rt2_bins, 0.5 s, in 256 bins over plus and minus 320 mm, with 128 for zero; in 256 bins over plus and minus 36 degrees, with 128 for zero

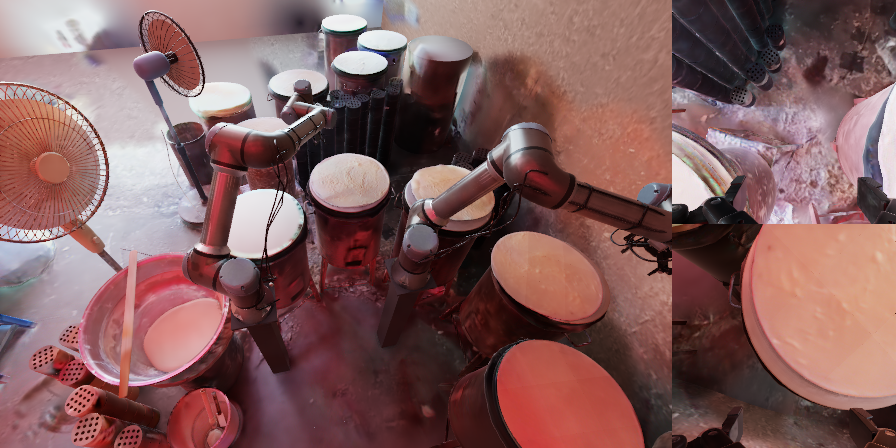R -229 -964 962, 0 0 -100, 99 17 0, 87. L 759 -40 899, 18 -7 -98, -85 -51 -12, 88. Camera -548 115 1823, 62 -14 -77, -22 -98 0

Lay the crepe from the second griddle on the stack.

0 128 128 128 128 128 128 1 107 124 126 137 147 149 1
